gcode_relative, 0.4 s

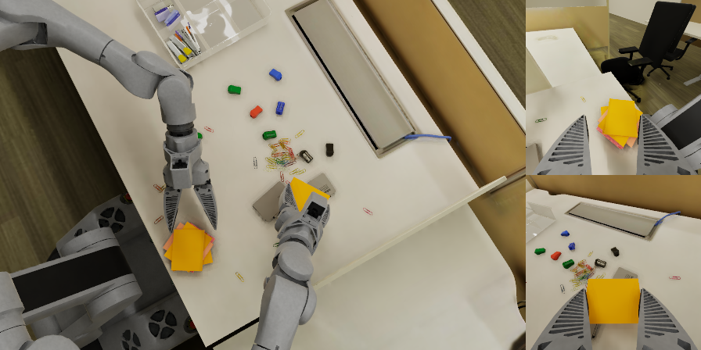R 580 -132 85, 44 43 -79, 56 -82 -14, 96. L 311 -59 97, -32 -68 -66, -91 42 0, 94. Camera 364 -300 1330, 12 21 -97, 88 -48 0

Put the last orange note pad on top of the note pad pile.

T1 G91 G1 X-56.0 Y9.1 Z3.1 A-1.3 B-0.8 C15.6 S85.6
T2 G91 G1 X42.4 Y38.4 Z0.3 A1.3 B-0.7 C6.7 S65.4
